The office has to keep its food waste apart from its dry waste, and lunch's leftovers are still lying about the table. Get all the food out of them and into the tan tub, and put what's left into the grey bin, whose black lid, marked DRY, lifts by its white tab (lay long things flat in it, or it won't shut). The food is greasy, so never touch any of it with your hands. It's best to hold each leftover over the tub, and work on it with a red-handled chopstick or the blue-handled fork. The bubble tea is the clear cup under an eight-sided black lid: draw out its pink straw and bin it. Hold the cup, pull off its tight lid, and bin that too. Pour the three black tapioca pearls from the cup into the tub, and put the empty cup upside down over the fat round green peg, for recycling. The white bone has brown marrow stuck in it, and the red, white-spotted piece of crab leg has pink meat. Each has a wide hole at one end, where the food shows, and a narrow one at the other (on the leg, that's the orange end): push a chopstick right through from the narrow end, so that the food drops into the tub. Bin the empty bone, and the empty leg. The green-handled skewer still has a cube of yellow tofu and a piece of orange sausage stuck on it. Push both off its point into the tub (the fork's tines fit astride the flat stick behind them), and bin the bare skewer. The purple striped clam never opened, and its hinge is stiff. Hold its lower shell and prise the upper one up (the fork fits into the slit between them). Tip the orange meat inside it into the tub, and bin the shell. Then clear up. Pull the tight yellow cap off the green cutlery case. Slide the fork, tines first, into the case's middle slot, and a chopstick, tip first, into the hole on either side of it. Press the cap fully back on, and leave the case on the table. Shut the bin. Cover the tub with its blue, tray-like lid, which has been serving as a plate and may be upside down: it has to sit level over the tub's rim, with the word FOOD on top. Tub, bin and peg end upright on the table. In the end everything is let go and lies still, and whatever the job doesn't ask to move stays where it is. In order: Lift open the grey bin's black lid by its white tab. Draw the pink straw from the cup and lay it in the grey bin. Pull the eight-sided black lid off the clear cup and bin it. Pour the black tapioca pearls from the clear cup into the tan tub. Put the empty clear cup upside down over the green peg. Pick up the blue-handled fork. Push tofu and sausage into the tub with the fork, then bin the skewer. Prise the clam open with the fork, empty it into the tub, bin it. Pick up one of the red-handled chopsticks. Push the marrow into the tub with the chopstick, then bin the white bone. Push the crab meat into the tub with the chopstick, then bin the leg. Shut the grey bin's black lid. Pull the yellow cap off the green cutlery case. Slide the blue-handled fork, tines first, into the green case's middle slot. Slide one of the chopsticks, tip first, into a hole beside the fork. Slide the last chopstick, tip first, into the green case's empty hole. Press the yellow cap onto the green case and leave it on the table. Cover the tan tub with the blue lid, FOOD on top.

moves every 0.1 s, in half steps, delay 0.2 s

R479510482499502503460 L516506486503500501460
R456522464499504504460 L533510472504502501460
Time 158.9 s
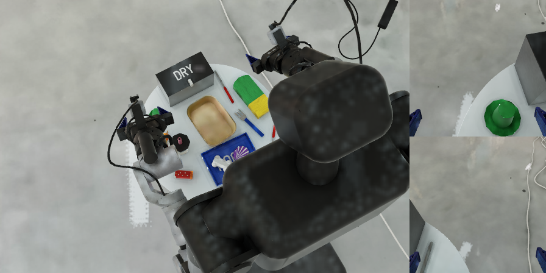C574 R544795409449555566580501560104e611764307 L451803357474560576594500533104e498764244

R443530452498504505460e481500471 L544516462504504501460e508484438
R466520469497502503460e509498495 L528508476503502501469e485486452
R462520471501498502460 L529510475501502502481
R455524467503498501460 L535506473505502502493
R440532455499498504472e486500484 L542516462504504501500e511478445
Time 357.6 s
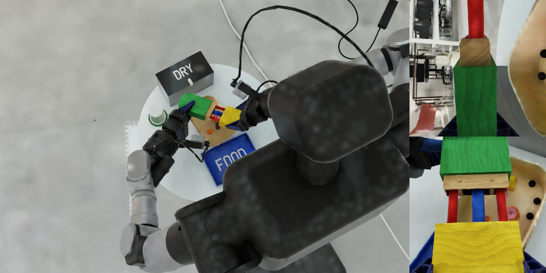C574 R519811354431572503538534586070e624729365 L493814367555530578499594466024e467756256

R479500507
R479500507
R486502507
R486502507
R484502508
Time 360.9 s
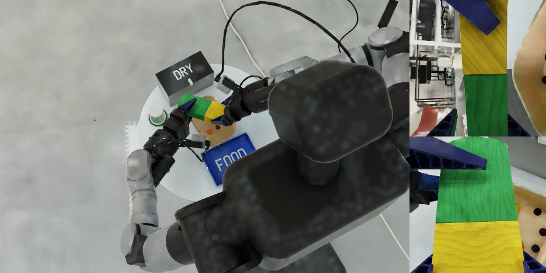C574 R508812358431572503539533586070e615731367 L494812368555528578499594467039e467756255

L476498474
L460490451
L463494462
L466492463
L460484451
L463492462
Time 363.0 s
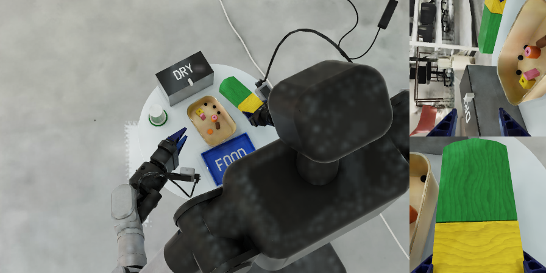C574 R540828373446568550573508567070e636749334 L487804340556528578500594466039e463746231

R532536506504512492490 L493500475
R521530505504510494490 L492500477
R518526502503506497490 L493500479
R515524501501506497490 L494500483
R509514501 L492502490
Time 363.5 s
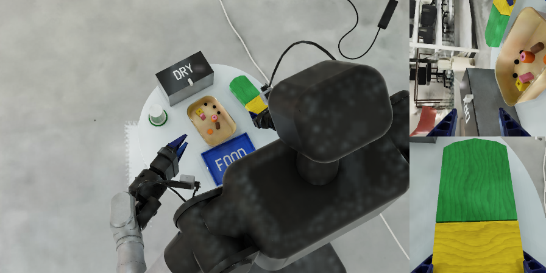C574 R547837374455568558580502560070e634753327 L487803334557528577501594465039e464744227

R502510499 L492502490
R502510499 L494500487
R502512499 L495502485
R502512499 L493500486498500501500
R502512499 L493500486
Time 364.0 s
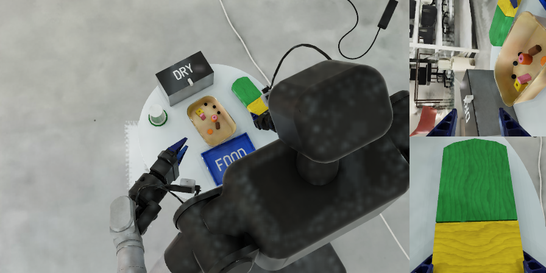C574 R548840374456568559581501559070e632754325 L487802332557528577501594465039e464743224

R499510498 L492502488
R501506497 L493504492
L492504496
L493504498
L493504498
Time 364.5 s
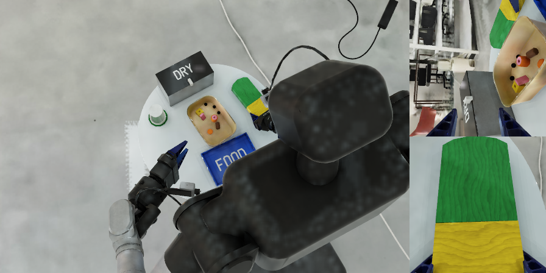C574 R548842374456568559581501559070e632755325 L487802330558528577501594465039e464742223

L491504499
L493504498
L493504498
L495504498
R500500500500500500521 L496502499
R500500500500500500521 L496502499
R500500500500500500518 L496504499
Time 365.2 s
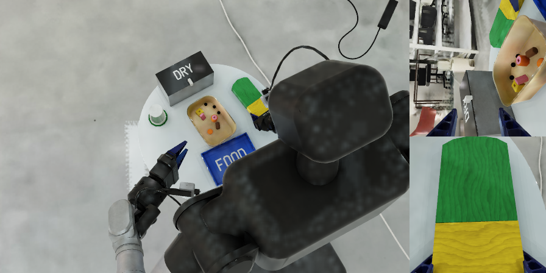C574 R548842374456568559581501559071e632755325 L487802330557528577501594465039e464742223

L493504498
L493504498
L495504498
L496504499
R501482496 L496504499
R504462492 L496504499
R500454481492502494500 L496504499
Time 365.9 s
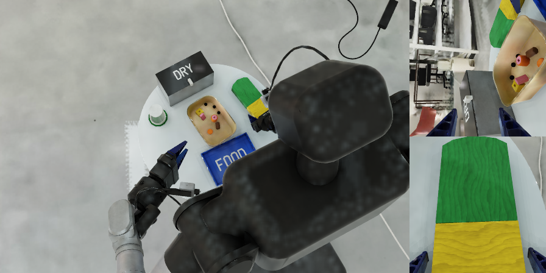C574 R548841374456568559581501558089e632754325 L487802330557528577501594465039e464742223

R495454468484502491500 L496504499
R481452458479504488500 L496502499
R482460449473506484500 L496502499
R474466443469506483500
R477474447471506483500
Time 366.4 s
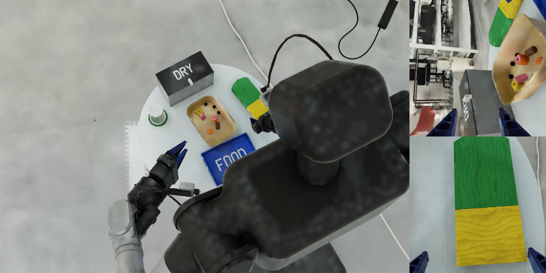C574 R548831364467581548584502555089e631754329 L487802329557529577501594465039e464742223

R480482450471506483500e442524503
R486488448471506483500
R489494449471508483500
R489498449470508481500
R493498475483504489500
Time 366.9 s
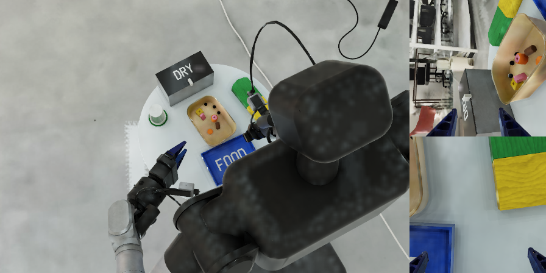C574 R544828348484596524587502549089e618758331 L487802330557529577500593465039e464742223

R495502479486502490500
R500506468481504488500
R494502470482504489500
R500502487489502493500e485492529
R499506490494502496500e490488533
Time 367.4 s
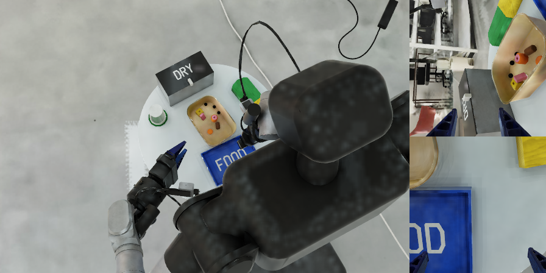C574 R543828339495600507589501545089e608760332 L487802330557529577500593465039e464742223

R500508494494500494500
R500508487492500494500
R499506492494502496500
R501510496e495490523
R498512501e498488530
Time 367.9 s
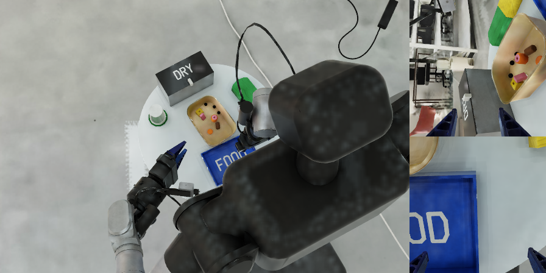C574 R543830336499600500590500543089e605759336 L486802330557529577500593465039e464742223

R500512506
R501510502
R501504502
Re500494511
Re500494511
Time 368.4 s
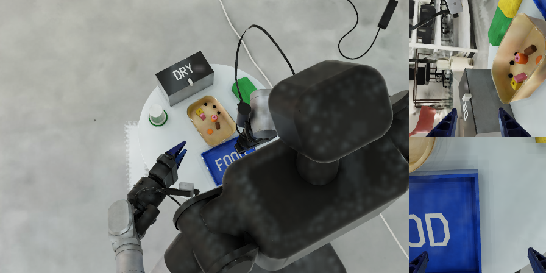C574 R543833336500600499590500543089e604758339 L486802330557529577500593465039e464742223

hold
hold
hold
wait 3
R500504500500500500460
R501506502500500500460
